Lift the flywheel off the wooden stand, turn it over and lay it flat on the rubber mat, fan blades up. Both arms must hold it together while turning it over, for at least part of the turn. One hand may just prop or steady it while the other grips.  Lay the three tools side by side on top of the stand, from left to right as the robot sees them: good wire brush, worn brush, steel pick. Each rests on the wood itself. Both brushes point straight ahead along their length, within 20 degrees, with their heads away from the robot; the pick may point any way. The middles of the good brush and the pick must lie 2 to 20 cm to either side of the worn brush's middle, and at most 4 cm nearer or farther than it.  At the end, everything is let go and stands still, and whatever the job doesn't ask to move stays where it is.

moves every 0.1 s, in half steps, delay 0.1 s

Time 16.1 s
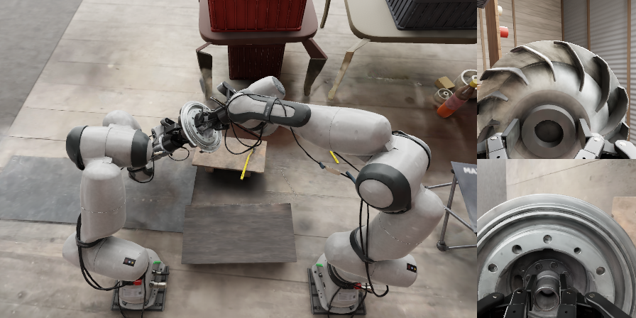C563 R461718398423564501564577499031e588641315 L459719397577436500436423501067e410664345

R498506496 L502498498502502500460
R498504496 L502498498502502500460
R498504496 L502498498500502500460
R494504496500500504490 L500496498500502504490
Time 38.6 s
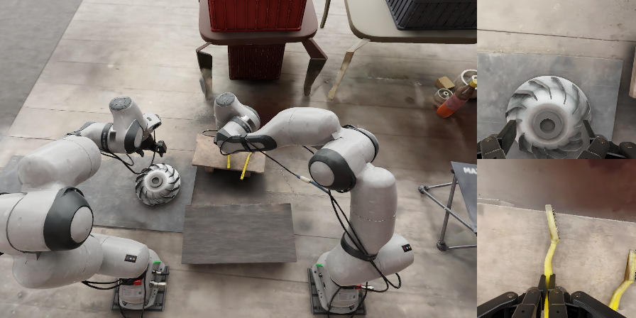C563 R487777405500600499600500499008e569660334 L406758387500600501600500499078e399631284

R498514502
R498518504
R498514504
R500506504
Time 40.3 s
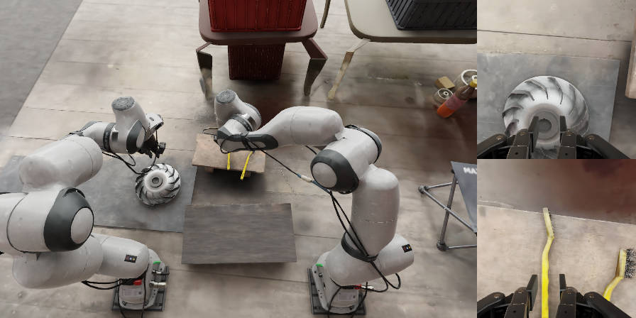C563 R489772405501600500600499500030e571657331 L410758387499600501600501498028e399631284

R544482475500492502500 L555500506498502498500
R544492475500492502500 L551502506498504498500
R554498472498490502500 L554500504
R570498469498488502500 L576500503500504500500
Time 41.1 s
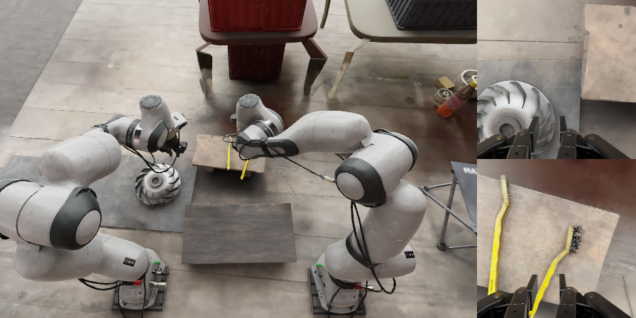C563 R510768395501600500599499515030e581644319 L432757388499600501600501493028e403631289

R548496476500492502500 L554500504
R540498475498492502500 L542502503498502500500
R546500475498490500500 L554500504500504500500
R572500469500488500500 L579500504
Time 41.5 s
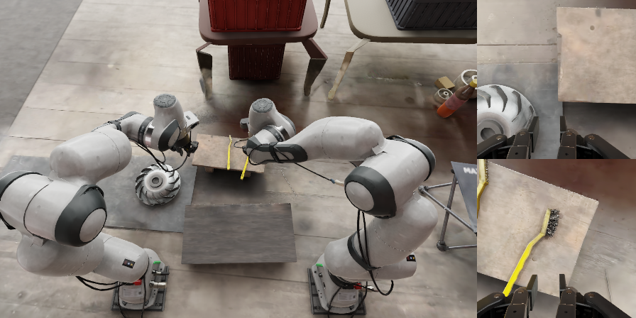C563 R521768391501600500598500521030e584639311 L443757389500600501599500489028e405632292

R545498479502492502500 L548502505
R538502475500492502500 L540502505498502500500
R550508474498488502500 L552500504498506500500
R570510469500488500500 L579500504498506500500
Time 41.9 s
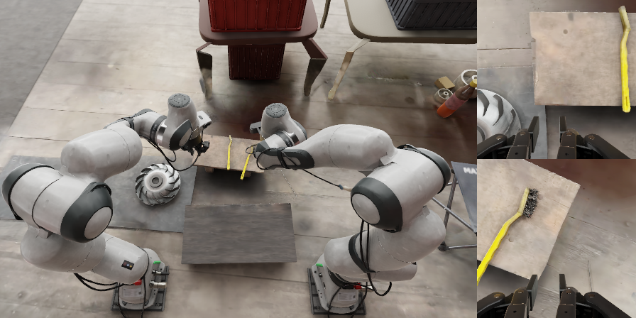C563 R532768386501600500596500528030e585636303 L455757389500600501599500487028e408633295

R541506481500494502500 L550502504
R535512479500494500500 L540502505500502502500
R547520479500490502500 L552498504500504500500
R568526471500488500500 L578500502500506500500
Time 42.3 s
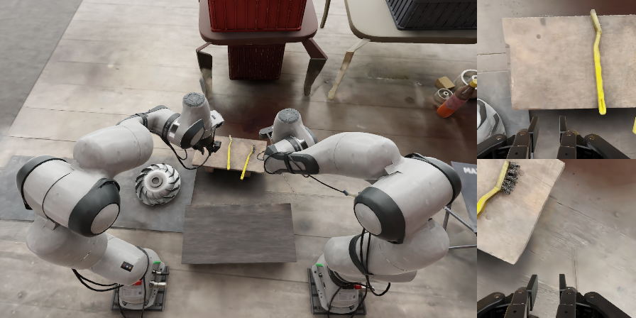C563 R542771381501600500594500534030e586634297 L466757390500600501599500484028e411634300

R543514481500492502500 L548504505
R529512486500494502500 L541502507
R533516486500494502500 L555498506498502500500
R550524476500492500500 L580498502498506500500
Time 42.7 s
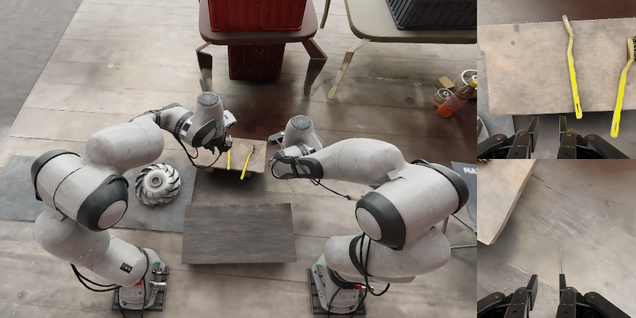C563 R551774378500600500592500540030e586633294 L478757391500600501598500482028e415636304

R529514486 L548504503
R514506493 L539502507
R510504495500498500500 L551500506500504502500
R516508493 L574500503
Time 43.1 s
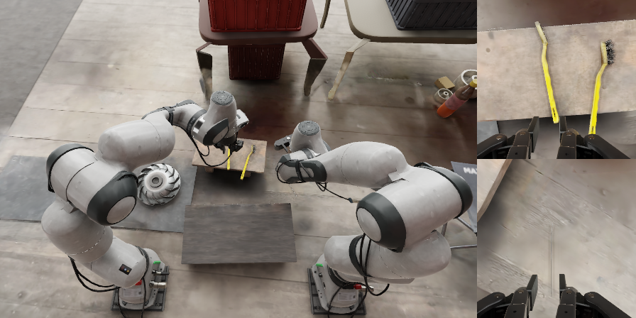C563 R557777375500600500590500543030e587632292 L489757391500600501598500479028e419638308

R512506495 L550504502
R506502498 L531502508498502500500
L528498506
L538500501
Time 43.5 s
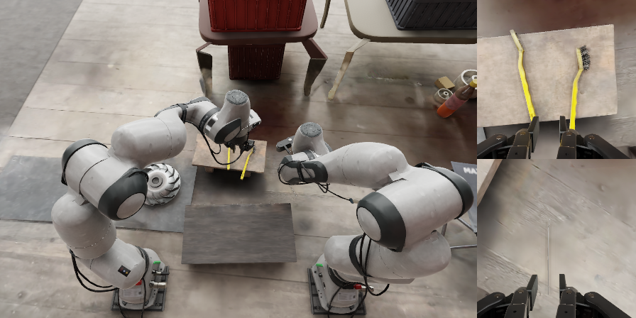C563 R559778374500600500590500543030e587632292 L499757392500600501597500477028e423641312

L532504500498502500500
L520502503
L516500503
L516502501
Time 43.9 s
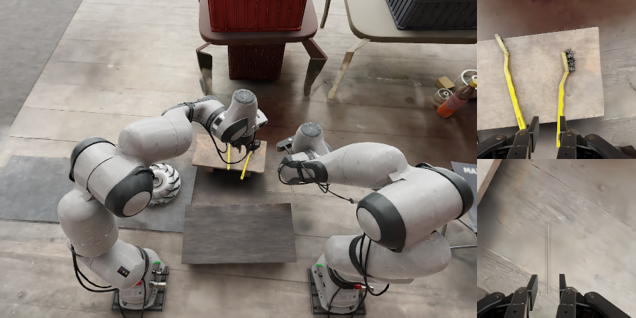C563 R559778374500600500590500544030e587632292 L504757392500600500597500476028e426643314

L514502501500502502500
L516502501
L516502501
L512502501
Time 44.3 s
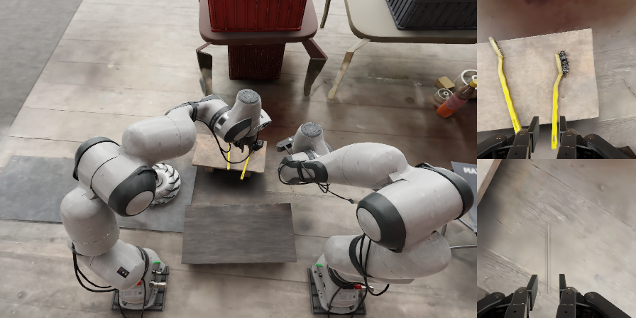C563 R559778374500600500590500544030e587632292 L507757392500600500597500475028e427644315

L504502502
hold
hold
hold
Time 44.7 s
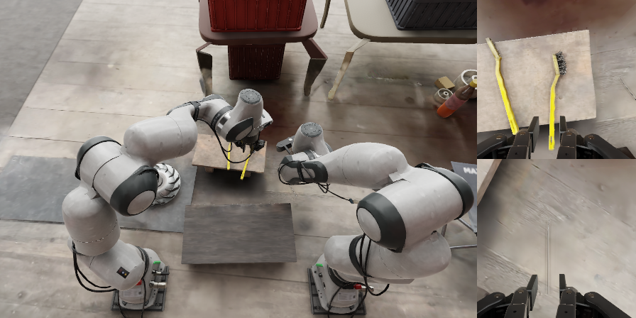C563 R559778374500600500590500544030e587632292 L508757392500600500597500475028e428644315

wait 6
R498516498500498500490 L500518498
R496534498500500500490 L500534496
R492560499500502500493 L500558496500502498500
R492568501 L500562496502504498500
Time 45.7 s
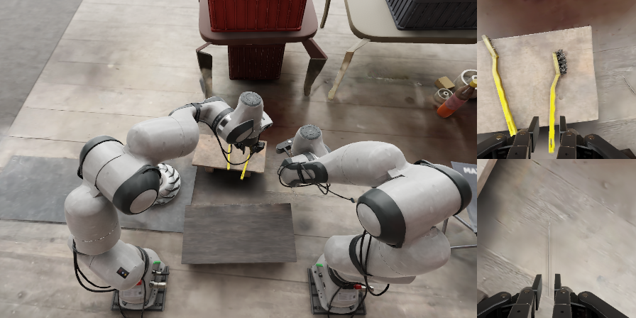C563 R558782373500600500590500544019e588633296 L508762392499600500597501475028e429645316

R494556500 L498550498
R496542504 L500538498
R496534504 L500530500
R496534502 L500530500
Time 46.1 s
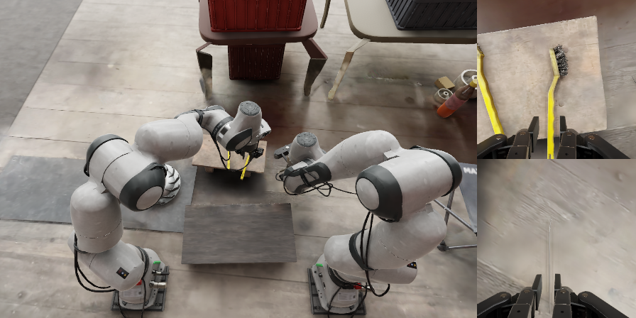C563 R558793373500600500590500543019e591637308 L508771391500600500596500473028e431648319

R498530502 L502526500
R498522504 L500518500
R498512502 L500510500
R498512502 L500510500
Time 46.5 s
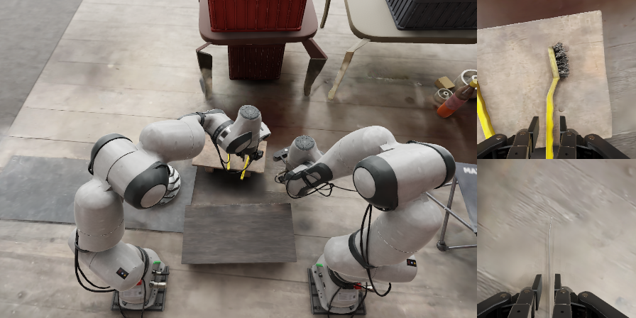C563 R557798373500600500590500543019e591640314 L508776391500600500596500473028e432650321

R500514502 L500512500
R498518502 L500514500
R498518502 L500514500
R498514504 L500512500
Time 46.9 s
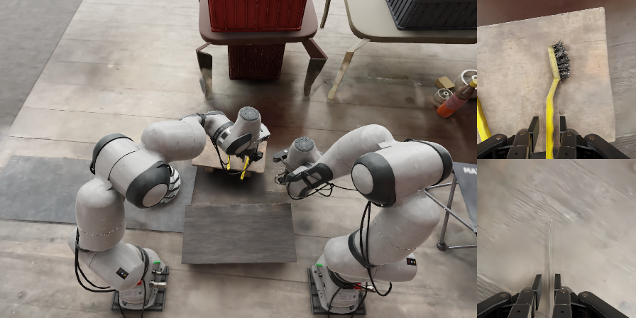C563 R557801373500600500590500543019e591641316 L508778391500600500596500473028e433650321

R498510502 L500506500
R498504502
hold
hold
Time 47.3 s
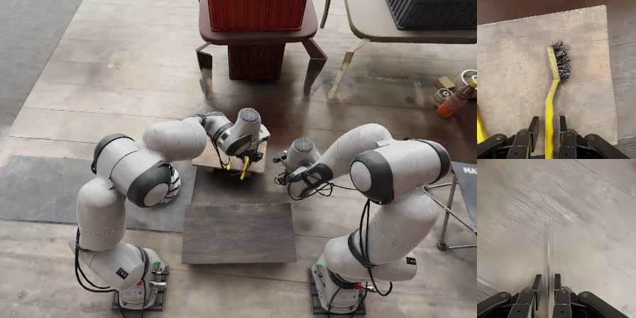C563 R557802373500600500590500543019e591642318 L508780391500600500596500473028e433651322

R500504502
R500506502
R500506500
R498504500
R498504500
R498504500
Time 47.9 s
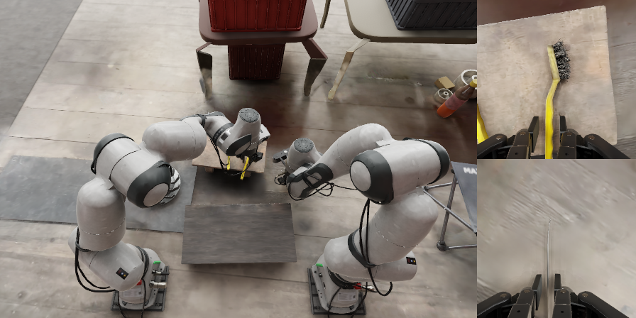C563 R557802373500600500590500543019e591642318 L508780391500600500596500473028e433651322

R498504500
R498504500
R500504500
R500504498
R500504498
R500504498
R500504498
R500504498
R500504498
R500502498500502500480 L500500500500500500472
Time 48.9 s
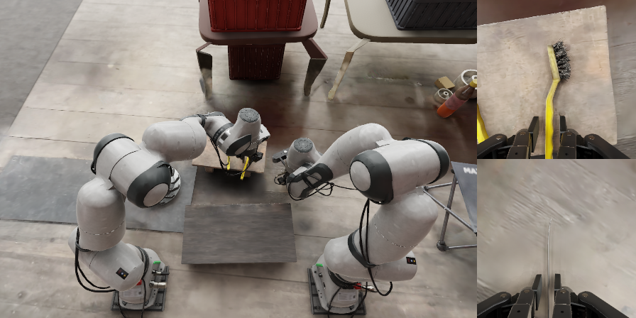C563 R557802373500600500590500543019e591642318 L508780391500600500596500473028e433651322

R500500498500502500480 L500498500500500500472
R500502498500500500483 L500498500500500500475
R498500498500500500494 L500500500498500500485
L500500500498500500493
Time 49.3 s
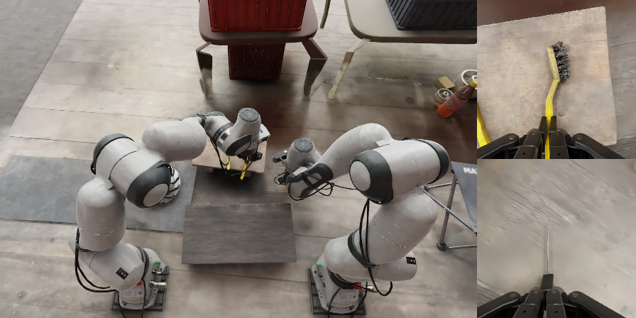C563 R557802373500600500591500543003e591642318 L508779391500600500596500473008e433651322

L502500500500502500493
R498488498 L502492500500502500493
R500474498 L502486500
R502442498 L500466500
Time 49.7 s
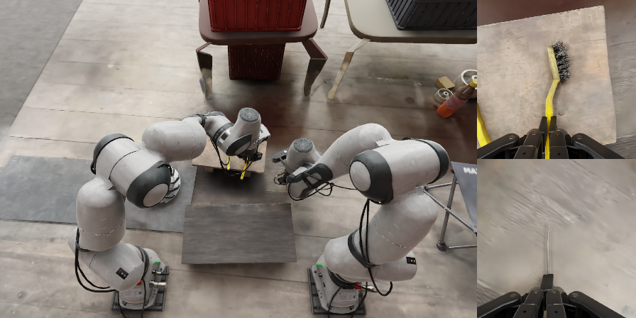C563 R557801373500600500591500542003e591641316 L508779391500600500596500472007e433650321

R506416500 L498454498
R504410498 L500454498
R500420496 L500464498
R502432496 L500474498
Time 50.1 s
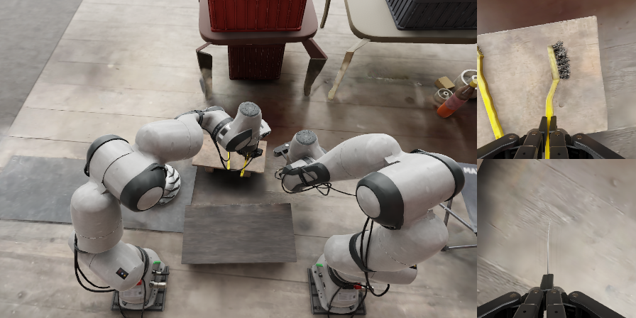C563 R557787374500600500591499542003e589635302 L508770391500600501596500473007e431648318

R504452498 L500482498
R504458498 L500484498
R502464498 L500490498
R502460498 L500492498
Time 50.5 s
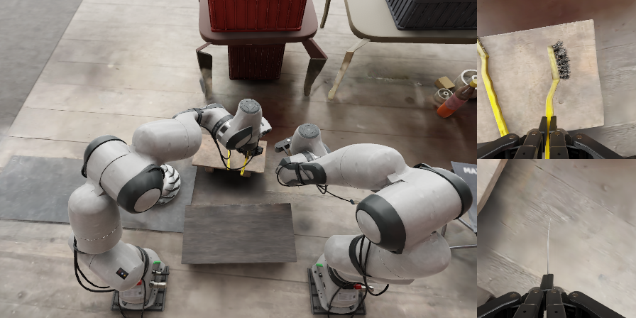C563 R557777373500600500591500542003e586632291 L508767391500600501596500473007e430646317

R502464498 L500492498
R502474498 L500492498
R502480500 L500494498
R502482498 L500496500
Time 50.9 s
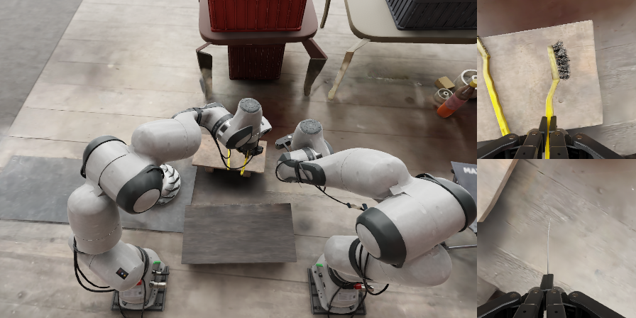C563 R557772373500600500591500542003e585632285 L508766391500600501596500473007e430646317

R500482498
R502480498
R502480500
R502484498
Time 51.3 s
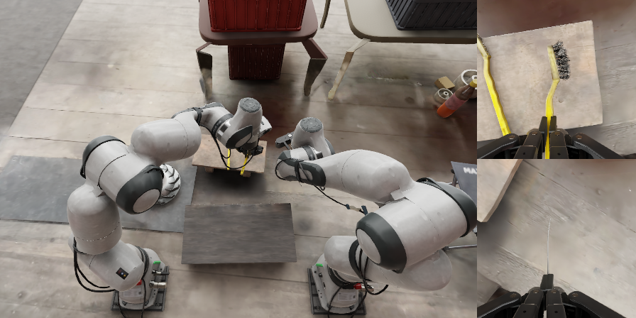C563 R557769373500600500591500542003e584631283 L508766391500600501596500473007e430646317

R500490498
R500494498
R502496498
R502496498
R502496498
R502496500
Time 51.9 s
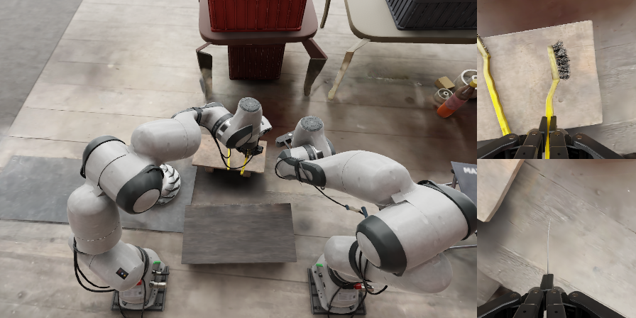C563 R557768373500600500591500542003e584631281 L508766391500600500596500472007e430646317

hold
hold
hold
R490500507500502500497 L488500503500498500493
R479500514500506500497 L476500508500496500493
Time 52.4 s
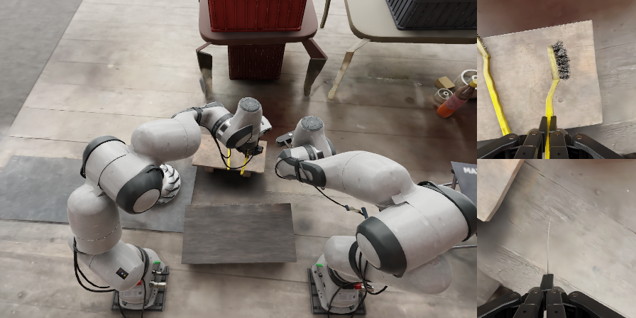C563 R557767373500600500591500542003e584631282 L508766391500600500596500473007e430646317

R454502529500512500497 L453502515500492500493
R443504538498516500497 L441500520500490500493
R454504533498512500497 L453500515500494498493
R458504531500512500497 L457500513502494498493
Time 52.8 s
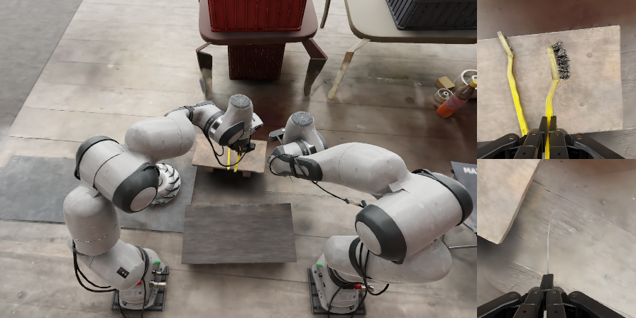C563 R548767379500600500594501534003e585632289 L499766395499600500598501478007e427645316

R450502534502514498497 L451502514502492500493
R433504541500516498497 L433504521500488500493
R456504531498512500497 L455500515500494500493
R462502531500512500497 L461500513502494500493
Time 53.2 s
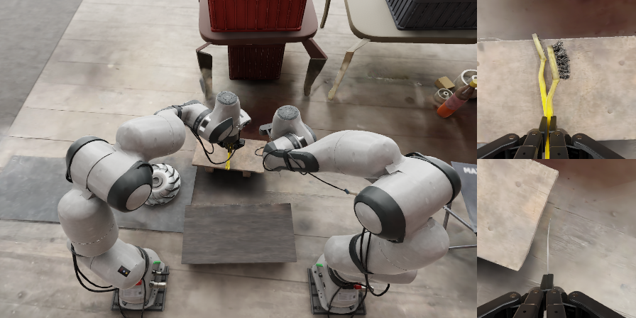C563 R538768385500600500597500525003e586634299 L488767399499600499599500484007e424643316

R452500531502514498497 L455502513502492500493
R433502541500516498497 L431502523502490500493
R456506531498510500497 L453502515500494498493
R464506533500510500497 L463502511500494498493
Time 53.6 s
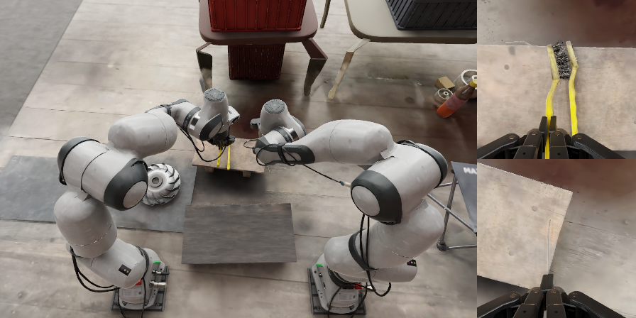C563 R528768391500600499599500515003e586638309 L477767403500600500599500490007e421642316

R452504531502516498497 L457504513500492500493
R433506541502518498497 L433506523502490500493
R445520540500514498497 L445516518502492500493
R462526533500510500497 L465524511502494500493
